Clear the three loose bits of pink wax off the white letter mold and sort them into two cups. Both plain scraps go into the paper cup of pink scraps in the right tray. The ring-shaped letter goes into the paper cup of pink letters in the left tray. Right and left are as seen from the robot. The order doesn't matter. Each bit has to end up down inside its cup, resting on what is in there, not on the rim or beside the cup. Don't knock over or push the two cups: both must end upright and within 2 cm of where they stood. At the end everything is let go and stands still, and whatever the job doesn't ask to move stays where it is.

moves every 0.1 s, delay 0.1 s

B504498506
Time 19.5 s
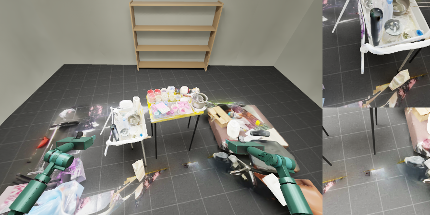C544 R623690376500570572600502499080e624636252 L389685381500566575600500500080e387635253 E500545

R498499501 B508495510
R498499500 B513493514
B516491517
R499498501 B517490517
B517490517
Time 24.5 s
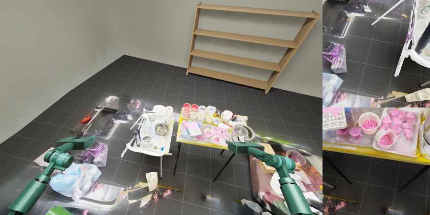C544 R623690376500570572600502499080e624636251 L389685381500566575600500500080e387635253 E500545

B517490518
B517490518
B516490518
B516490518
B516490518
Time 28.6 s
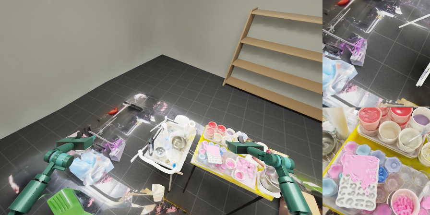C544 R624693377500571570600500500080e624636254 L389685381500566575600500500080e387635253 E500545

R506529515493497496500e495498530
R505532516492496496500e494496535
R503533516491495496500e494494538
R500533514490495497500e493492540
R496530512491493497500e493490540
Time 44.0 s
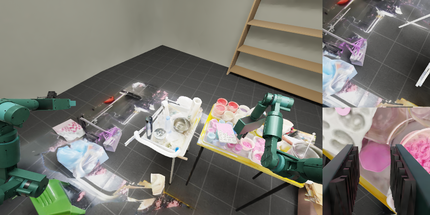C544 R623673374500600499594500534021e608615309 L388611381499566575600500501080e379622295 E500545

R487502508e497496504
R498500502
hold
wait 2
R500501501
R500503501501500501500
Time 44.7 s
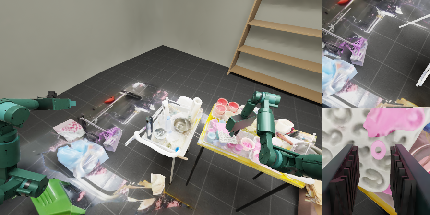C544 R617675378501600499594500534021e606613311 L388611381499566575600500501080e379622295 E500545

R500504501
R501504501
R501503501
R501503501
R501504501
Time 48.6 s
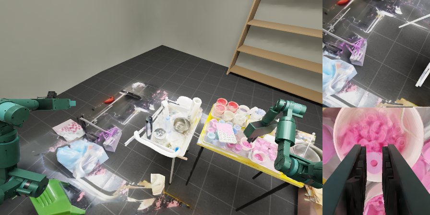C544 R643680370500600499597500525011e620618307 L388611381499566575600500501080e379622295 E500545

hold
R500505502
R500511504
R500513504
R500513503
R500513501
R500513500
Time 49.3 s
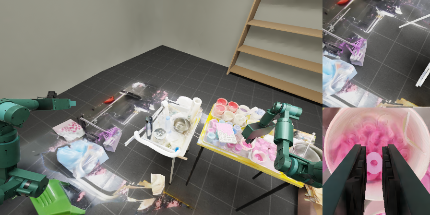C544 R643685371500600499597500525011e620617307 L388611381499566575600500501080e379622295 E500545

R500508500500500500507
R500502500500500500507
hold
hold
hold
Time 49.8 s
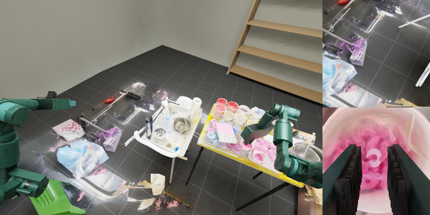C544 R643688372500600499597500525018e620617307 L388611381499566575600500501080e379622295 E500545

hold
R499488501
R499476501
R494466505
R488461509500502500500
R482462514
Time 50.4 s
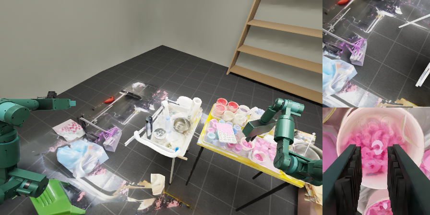C544 R641677372500600499597500524018e619616309 L388611381499566575600500501080e379622295 E500545

R479466516500502500500
R487481510
R496494503
hold
hold
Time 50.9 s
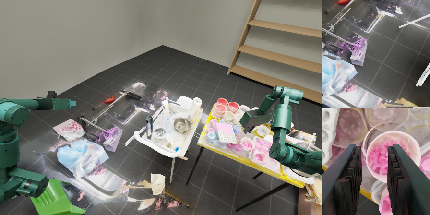C544 R635666378501600500597500522018e616610315 L388611381499566575600500501080e379622295 E500545

R495502504e498497502
R485509514500502500500e494493507
R473515522500503500500e491488511
R466516525500503500500e490485513
R468515521e490486512
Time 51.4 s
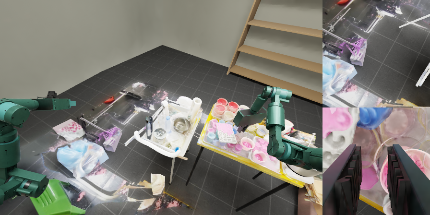C544 R628671383501600499598500518018e613608317 L388611381499566575600500501080e379622295 E500545

R479509513500501500500e493490508
R491503506e497496503
R498500502
hold
hold
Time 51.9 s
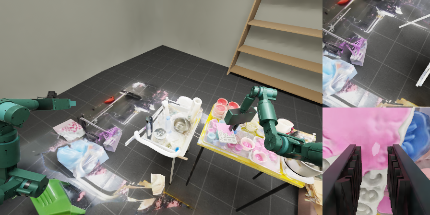C544 R620675388500600499599500517018e611604320 L388611381499566575600500501080e379622295 E500545

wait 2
R500502500
R500504501
R500504501
R500504501
R500503501
R500503501
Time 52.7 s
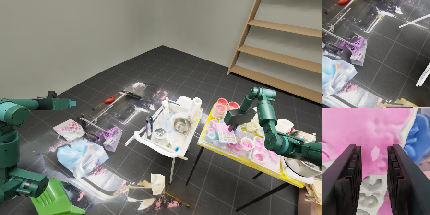C544 R620677388500600499599500517018e611604320 L388611381499566575600500501080e379622295 E500545

R500503501
R500502501
R500502500
R500503500
R500504500
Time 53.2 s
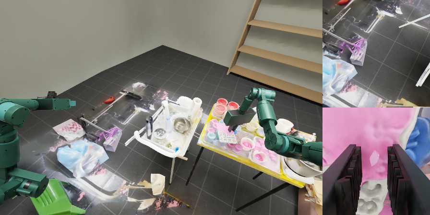C544 R620678389500600499599500517018e611603321 L388611381499566575600500501080e379622295 E500545

R500504500
R500503500
R500500500
R500500500
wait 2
R500500500500500500488
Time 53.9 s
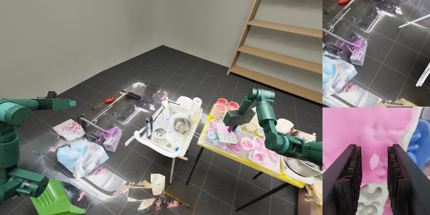C544 R620679389500600499599500517018e611603321 L388611381499566575600500501080e379622295 E500545

R500500500500500500488
R500500500500500500494
hold
hold
hold
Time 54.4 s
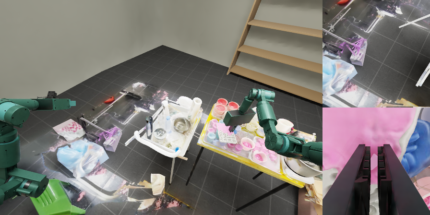C544 R620679389500600499599500517006e611603321 L388611381499566575600500501080e379622295 E500545

R499493500500500500506
R500487500
R501478498
R502470497
R501482498
R500495500
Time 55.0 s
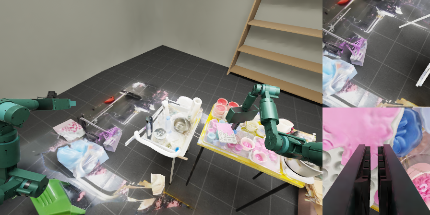C544 R621670388500600499599500516006e611604320 L388611381499566575600500501080e379622295 E500545

hold
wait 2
R504502496e503503497
R515509484499501502500e509515488
R529517467499502503500e517527476
R543520453499503503500e525537463
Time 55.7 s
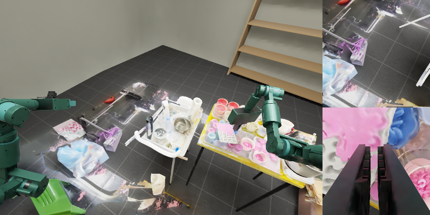C544 R625672383498600499599502516006e614608316 L388611381499566575600500501080e379622295 E500545

R550518443e530538455
R552511440500500499500e531535451
R546505443501499497500e528529452
R537501453501498496500e523520460
R522499470500498497500e514511475
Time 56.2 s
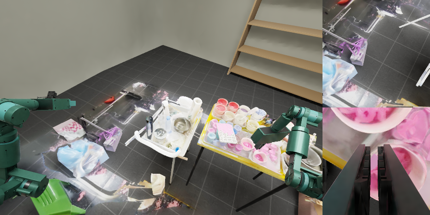C544 R648678355499600499599501516006e627624296 L388611381500566575600500501080e379622295 E500545

R509499488e506503491
R502500497
hold
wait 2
R500505501
R500509501
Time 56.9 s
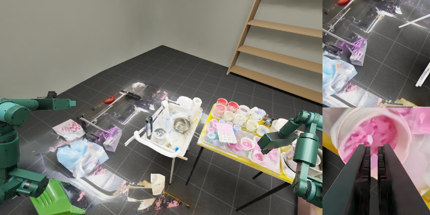C544 R652677350501600499599499517006e630627290 L388611381500566575600500501080e379622295 E500545

R500511501
R500511500
R500511500
R500511500
R500511500
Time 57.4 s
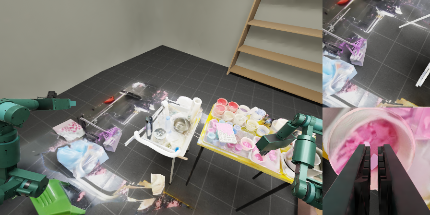C544 R653683351501600500599499517006e630627289 L388611381500566575600500501080e379622295 E500545

R500511500
R500512500
R499512500
R499506500500500501514
R500501500500500501508
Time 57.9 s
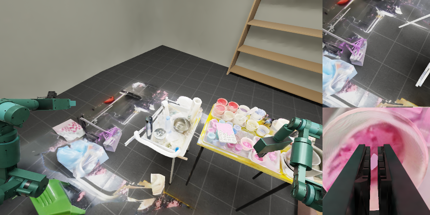C544 R652689351501600500599500517009e629628288 L388611381500566575600500501080e379622295 E500545

hold
hold
hold
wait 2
R500487500
R500475500
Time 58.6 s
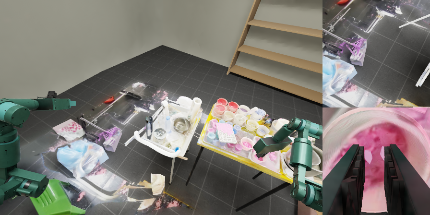C544 R652688350500600499599500517014e629628288 L388611381500566575600500501080e379622295 E500545

R501463500
R500455499
R501455498500500500506
R501458496500500500506
R501466494500501500533
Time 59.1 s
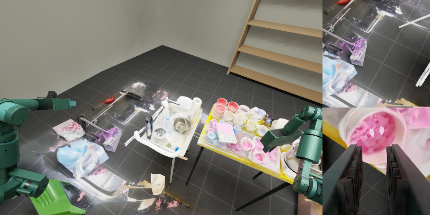C544 R652668349500600499599501517018e632625292 L388611381500566575600500501080e379622295 E500545

R501473494500500500530
R500486497500500500522
R500496500500500500510
hold
hold
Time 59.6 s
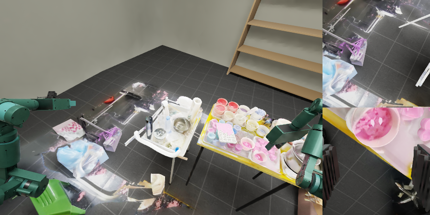C544 R653659348500600499599500517050e635623295 L388611381500566575600500501080e379622295 E500545

hold
hold
hold
hold
hold
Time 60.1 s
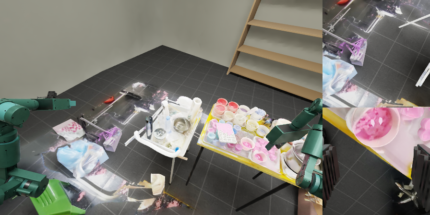C544 R653659348500600499599500517050e635623295 L388611381500566575600500501080e379622295 E500545

hold
hold
hold
hold
hold
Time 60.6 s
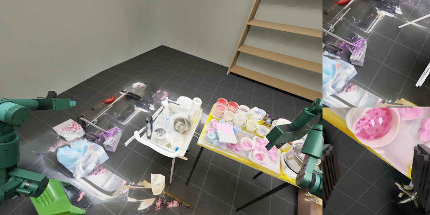C544 R653659348500600499599500517050e635623295 L388611381500566575600500501080e379622295 E500545

done
